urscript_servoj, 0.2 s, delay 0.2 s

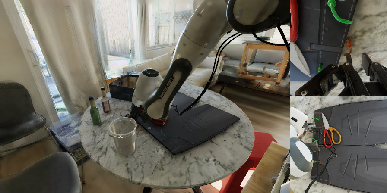R joints 15 39 -2 -113 -17 176 22, 678 185 27, 39 6 -92, -14 99 0, 24. Camera 112 516 515, 72 -53 -45, -61 -79 -3
servoj([0.2676, 0.6828, -0.0292, -1.9662, -0.2939, 3.0672, 0.3805])
rq_move(185)

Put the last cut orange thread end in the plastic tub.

servoj([0.2664, 0.7001, -0.0321, -1.9577, -0.2960, 3.0822, 0.3818])
